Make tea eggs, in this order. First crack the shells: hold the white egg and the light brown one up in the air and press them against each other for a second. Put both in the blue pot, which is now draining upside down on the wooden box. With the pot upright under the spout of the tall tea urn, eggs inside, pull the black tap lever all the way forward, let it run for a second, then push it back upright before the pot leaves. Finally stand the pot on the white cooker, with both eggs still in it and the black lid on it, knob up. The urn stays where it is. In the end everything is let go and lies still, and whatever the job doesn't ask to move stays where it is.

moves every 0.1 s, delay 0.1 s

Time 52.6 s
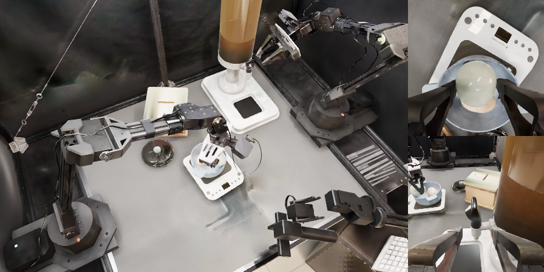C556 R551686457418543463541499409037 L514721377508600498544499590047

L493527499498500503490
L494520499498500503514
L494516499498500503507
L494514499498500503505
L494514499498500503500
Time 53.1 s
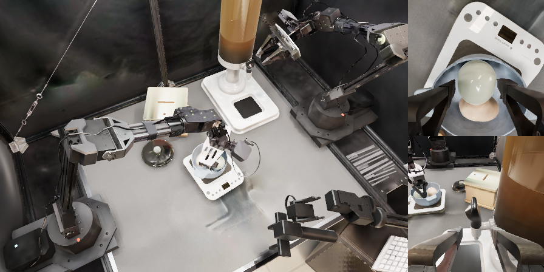C556 R551686457418543463541499409037 L514724377508600498544499590051

L494513499498500503500
L494510499
L496506500
L498504499
L499493500
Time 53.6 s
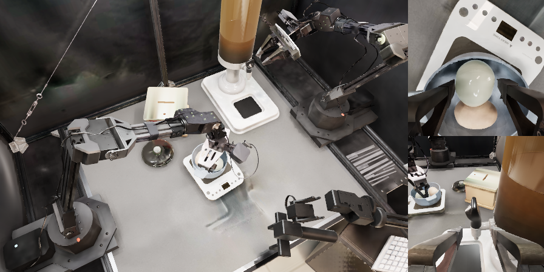C556 R551686457418543463540499409037 L513727377505600496544501590051

L500484500
L500470499503500498500
L501458499506500496500
L499460496513499492500
L496470490517500490500
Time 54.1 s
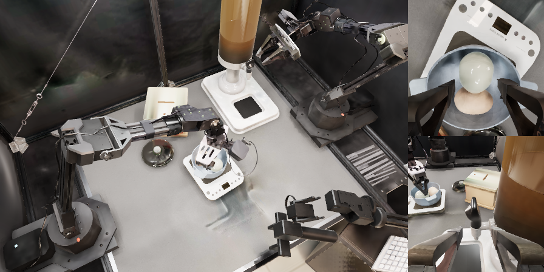C556 R551686457418543463540499409037 L510720377506600501543496590051

L494480485520501489500
L493485484522501489500
L491488486523500489500
L492489486523501489500
L492489486523502489500
